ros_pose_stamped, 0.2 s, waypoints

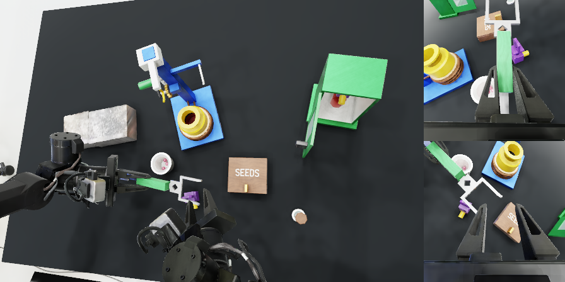R 281 -37 172, 73 35 -58, 59 -75 29, 36. L 312 110 107, 0 -91 -41, -96 11 -25, 18. Camera 302 -190 703, 17 24 -96, 5 -97 -23
right_pose: {position: {x: 0.2809, y: -0.0373, z: 0.1723}, orientation: {x: -0.817, y: -0.350, z: -0.458, w: 0.021}}
right_gripper: {position: 0.0358}
left_pose: {position: {x: 0.3122, y: 0.1097, z: 0.1069}, orientation: {x: 0.508, y: -0.667, z: 0.435, w: 0.329}}
left_gripper: {position: 0.0179}

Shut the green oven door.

right_pose: {position: {x: 0.2967, y: -0.0511, z: 0.1736}, orientation: {x: -0.850, y: -0.251, z: -0.462, w: -0.007}}
right_gripper: {position: 0.0375}
left_pose: {position: {x: 0.3489, y: 0.1571, z: 0.0978}, orientation: {x: 0.598, y: -0.613, z: 0.420, w: 0.299}}
left_gripper: {position: 0.0000}
